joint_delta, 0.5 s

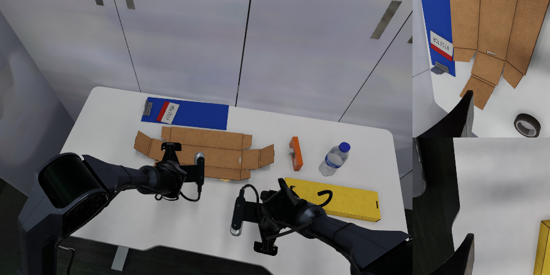R joints 38 105 -50 -11 33 -42, 253 -126 171, 11 -1 -99, 99 0 11, 99. L joints -38 118 -57 72 35 -22, 378 163 154, 53 23 -82, -81 -15 -57, 99. Camera 17 -16 958, 51 10 -85, 19 -98 0

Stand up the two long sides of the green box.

R500500500500500500501 L516611479651480339430
